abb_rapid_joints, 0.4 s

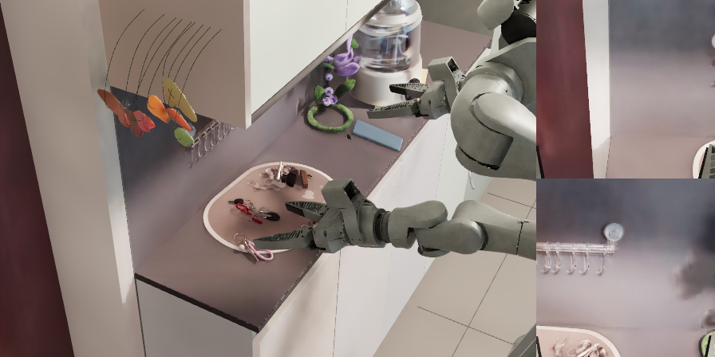R joints -127 3 8 -163 4 -17 5, 345 -258 275, 93 0 -35, 1 -100 3, 119. L joints 127 -4 -7 -162 -5 16 -5, 338 266 267, 93 3 -37, 3 -100 0, 119. Camera -296 1349 1327, 41 -68 -60, -86 -51 0
T_ROB_R: MoveAbsJ [-126.8,2.6,8.3,-163.4,4.1,-17.3,5.1], vmax, fine, tool0;
T_ROB_R: g_MoveTo 118.9;
T_ROB_L: MoveAbsJ [127.5,-3.8,-7.5,-162.5,-5.2,16.2,-4.7], vmax, fine, tool0;
T_ROB_L: g_MoveTo 119.0;

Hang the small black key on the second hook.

T_ROB_R: MoveAbsJ [-119.8,-6.9,8.2,-163.0,-6.3,-25.3,6.5], vmax, fine, tool0;
T_ROB_R: g_MoveTo 106.0;
T_ROB_L: MoveAbsJ [121.5,0.5,-17.1,-163.7,-10.1,26.9,-12.2], vmax, fine, tool0;
T_ROB_L: g_MoveTo 106.1;
